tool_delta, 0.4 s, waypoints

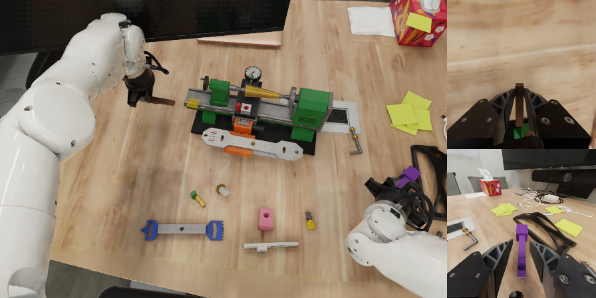R 453 739 283, 63 46 63, 71 0 -71, 30. L -214 728 558, 4 99 16, 22 -17 96, 15. Camera 802, 0 88 47, 100 0 0

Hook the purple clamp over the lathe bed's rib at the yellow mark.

R471504546500500500501 L500500500500500500493
